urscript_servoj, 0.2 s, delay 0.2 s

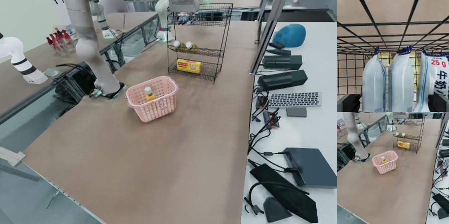R joints 40 16 4 -92 -1 109 5, 468 444 385, 0 0 -100, 99 -11 0, 78. Camera 855 -548 655, -36 56 -75, 90 42 -12
servoj([0.6974, 0.2844, 0.0703, -1.6138, -0.0219, 1.8945, 0.0947])
rq_move(0)

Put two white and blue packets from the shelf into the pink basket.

servoj([0.6973, 0.2839, 0.0706, -1.6146, -0.0233, 1.8946, 0.0947])
rq_move(27)
